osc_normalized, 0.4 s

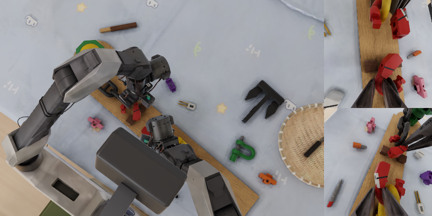R 249 41 62, 15 32 -93, 93 27 24, 15. L 308 173 51, -22 -3 -97, -96 16 21, 15. Camera 167 -38 1190, 15 11 -98, 58 -82 0

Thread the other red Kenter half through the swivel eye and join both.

[0.000, 0.000, 0.000, 0.000, 0.000, 0.000, 1.00, 0.002, 0.032, 0.000, 0.026, 0.011, 0.328, 1.00]
